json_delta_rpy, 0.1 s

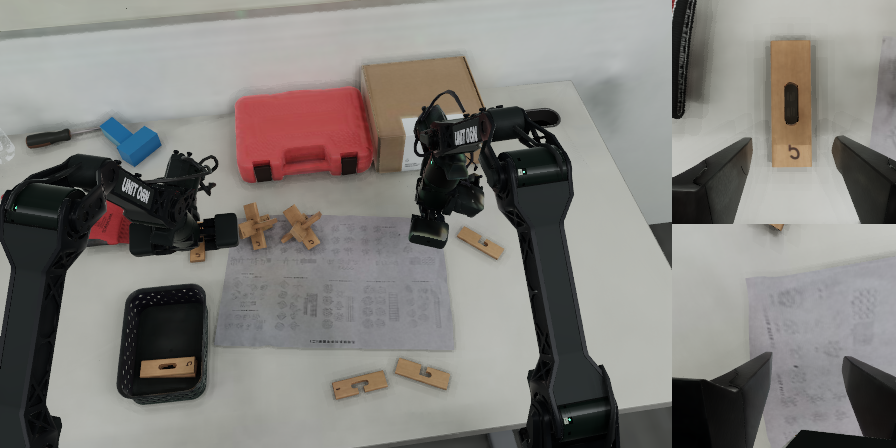R 457 -247 66, 3 8 -100, -96 28 0, 43. L 460 190 42, 34 1 -94, 3 -100 0, 46. Camera -136 -28 949, 56 -5 -83, -9 -100 0

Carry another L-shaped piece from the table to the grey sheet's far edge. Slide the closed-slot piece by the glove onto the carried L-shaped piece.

{"right": {"position": {"x": 1.5, "y": -12.0, "z": -2.1}, "rotation": {"roll": -2.0, "pitch": 1.3, "yaw": -3.3}}, "left": {"grip": 0.58}}
